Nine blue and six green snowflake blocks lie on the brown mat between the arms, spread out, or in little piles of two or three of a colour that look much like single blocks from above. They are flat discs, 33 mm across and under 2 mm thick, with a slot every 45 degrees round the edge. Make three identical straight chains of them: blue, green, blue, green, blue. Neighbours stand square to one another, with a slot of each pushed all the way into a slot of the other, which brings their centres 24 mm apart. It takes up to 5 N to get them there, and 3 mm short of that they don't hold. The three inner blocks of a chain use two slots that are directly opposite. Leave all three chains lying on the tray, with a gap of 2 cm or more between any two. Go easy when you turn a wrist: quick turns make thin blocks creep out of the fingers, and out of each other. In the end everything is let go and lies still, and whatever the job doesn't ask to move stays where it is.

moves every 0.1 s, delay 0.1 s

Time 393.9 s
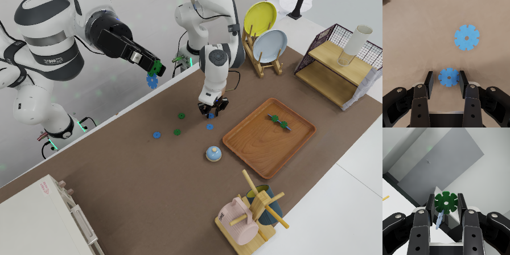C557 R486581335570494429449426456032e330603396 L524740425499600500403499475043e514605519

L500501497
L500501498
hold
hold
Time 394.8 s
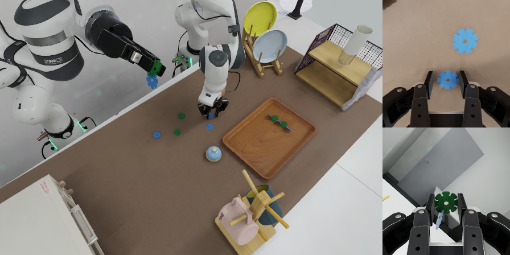C557 R486581335570494429449426456032e330603396 L524740424499600500403499476043e515605519

L499492504
L498492506
L497492507
L498493506
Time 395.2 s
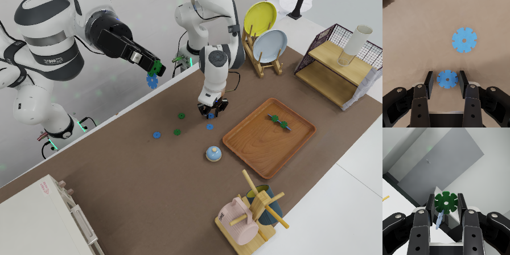C557 R486581335570494429449426456032e330603396 L524740424499600501403499476043e515605519

L499493506
L500493506
L500493506
L500493506
L500493506
L500493506
L500494505
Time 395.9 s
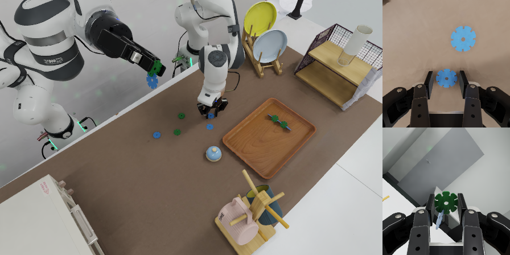C557 R486581335570494429449426456032e330603396 L523739425499600501403500477043e514605519

L500495504
L499497503
L499499502
hold
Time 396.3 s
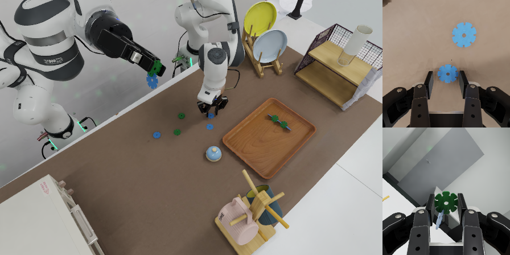C557 R486581335570494429449426456032e330603396 L523738426500600501403500477043e514604521

L499501499
L499501498
L499501498
L499501498
L499501498
L499501498
L499501498
L499501498
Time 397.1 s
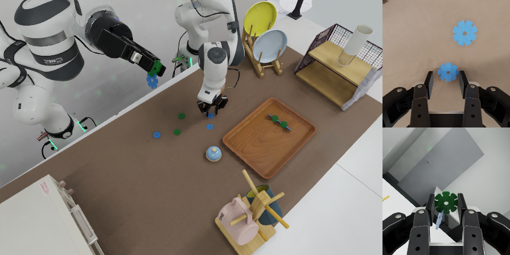C557 R486581335570494429449426456032e330603396 L523738426500600501403500476043e514604521

L499503497
L499504497
L499505496
L499507496
L499507496
L499508496
L499508496
L499508495
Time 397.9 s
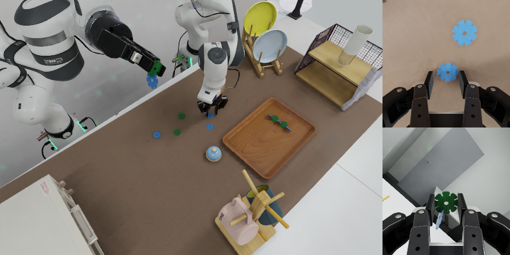C557 R486581335570494429449426456032e330603396 L523738426500600501403500476043e514604521

L499508496
L499508496
L499507496
L499507496
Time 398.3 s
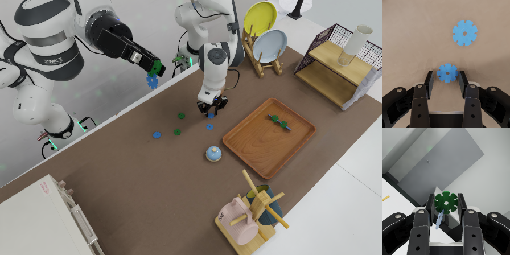C557 R486581335570494429449426456032e330603396 L523739426500600501403500476043e514604521

L499506496
L499506496
L499505496
L500504497
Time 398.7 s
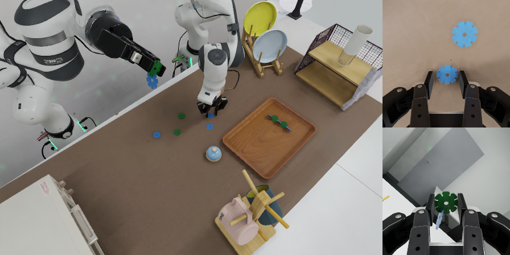C557 R486581335570494429449426456032e330603396 L523739426499600501403500475043e514604520

L500502498
L500502498
L500502498
L500502498
L500502498
L500502499
L500502500
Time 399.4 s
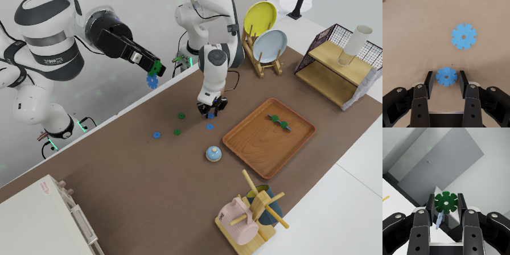C557 R486581335570494429449426456032e330603396 L523739425499600500403499475043e514605519

L500502501
L500502501
L500502501
L500503501501501499495
L500503501501501499495
L500502501501500499490
L500503502501500500495
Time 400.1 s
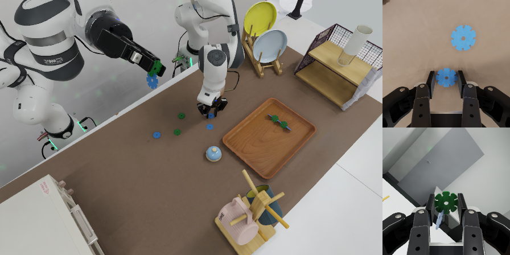C557 R486581335570494429449426456032e330603396 L523739425500600500403500476038e514605519

L500503502501500500495
L500500500500500500500
hold
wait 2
L500494500500500500468
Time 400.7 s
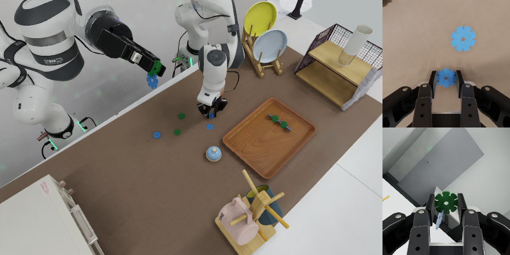C557 R486581335570494429449426456032e330603396 L523739424500600500403500476033e514605519

L500488500500500500468
L500473500500500500469
L500457501500500500469
L500442501497502503469
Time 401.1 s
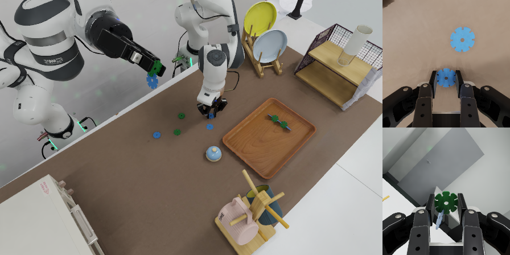C557 R486581335570494429449426456032e330603396 L523738424500600500403500476032e514605520

L499432502493504507490
L498427504489505510490
L499426506488506511490
L499428506487507511490
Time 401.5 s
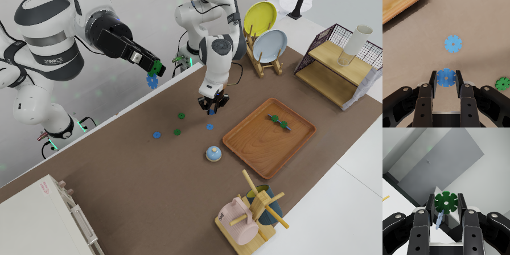C557 R486581335570494429449426456032e330603396 L523725420495600495402494479032e512603526

L497431505487507512490
L495433502486508512490
L493433499486508513490
L491433496485508513490
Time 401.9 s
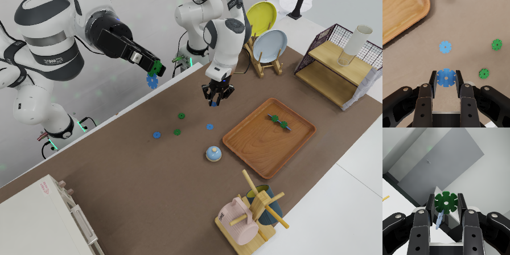C557 R486581335570494429449426456032e330603396 L524709419484597484403482486032e510601537

L489433494484508513490
L488433491484508513490
L487433490484508512490
L487433489483509512490
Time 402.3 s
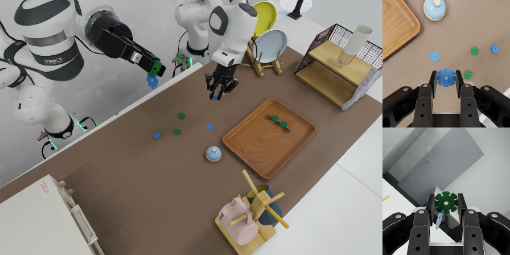C557 R486581335570494429449426456032e330603396 L524694415473593473405471494032e509600542

L487432488482509512490
L487432487482509513490
L487432487482509513490
L487432486481508512490
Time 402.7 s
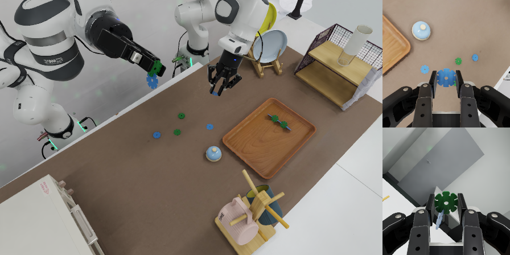C557 R486581335570494429449426456032e330603396 L523680409462585463408461504032e510600544

L487431486481508512490
L487431485481508511490
L487431485480508511490
L487431484480508511490
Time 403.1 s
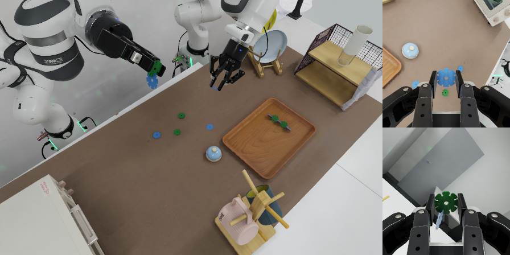C557 R486581335570494429449426456032e330603396 L521666403453575454412454514032e511600544

L487432483479508511490
L488432482479508511490
L489432481479508511490
L489432480479508511490
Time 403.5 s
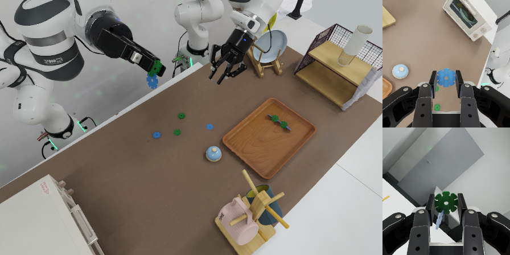C557 R486581335570494429449426456032e330603396 L519651397444562445418449526032e512600543

L490432480479507510490
L490431480478507510490
L490430481478506510490
L490429481478506510490
